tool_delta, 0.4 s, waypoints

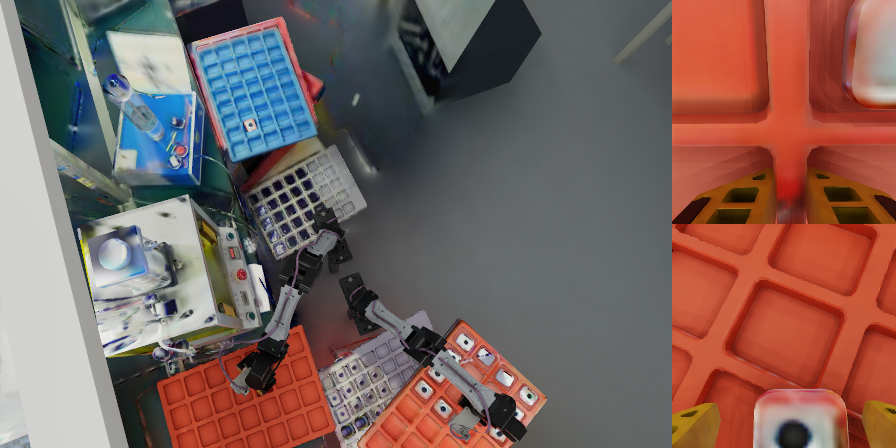R -274 1553 -132, -43 77 -47, -72 2 70, 73. L 406 1488 -196, -9 99 -8, -73 -1 68, 13. Camera 1615, 0 97 25, 100 0 0

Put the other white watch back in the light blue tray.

R489505509498499500501 L500500500500500500487
